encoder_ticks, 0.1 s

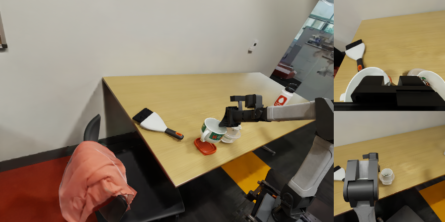R joints -34 104 60 0 -16 -8, 394 -216 133, 74 -17 -66, -29 -95 -8, 6. Camera 211 638 656, 44 -71 -56, -71 -65 28
1662,3228,2734,2053,1868,1956,6

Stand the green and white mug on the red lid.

1661,3279,2703,2120,1873,1956,0
